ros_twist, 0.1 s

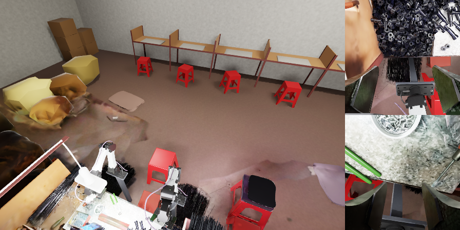R 244 -272 80, 32 6 -95, 26 -97 3, 56. L 279 351 310, 51 1 -86, -3 -100 -3, 87. Camera 534 513 1500, -69 -28 -67, -38 93 0

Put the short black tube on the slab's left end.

right_twist: {linear: {x: 0.005, y: -0.145, z: -0.011}, angular: {x: 0.02, y: 0.02, z: -0.07}}
right_gripper: {position: 0.057}
left_twist: {linear: {x: 0.000, y: 0.000, z: 0.000}, angular: {x: 0.00, y: 0.00, z: 0.00}}
left_gripper: {position: 0.087}
